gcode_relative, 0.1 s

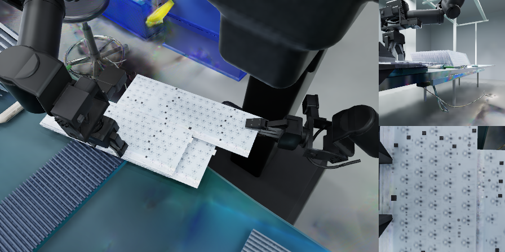R 271 -214 31, -10 -1 -100, -25 97 1, 66. L 2 28 23, 40 -91 0, 0 0 -100, 3. Camera 446 166 706, -43 -33 -84, -61 80 0

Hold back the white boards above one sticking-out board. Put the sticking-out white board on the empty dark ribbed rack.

T1 G91 G1 X-0.1 Y-0.4 Z0.0 A0.0 B0.0 C0.0 S64.1
T2 G91 G1 X-7.5 Y11.8 Z1.0 A0.0 B0.0 C0.0 S0.0
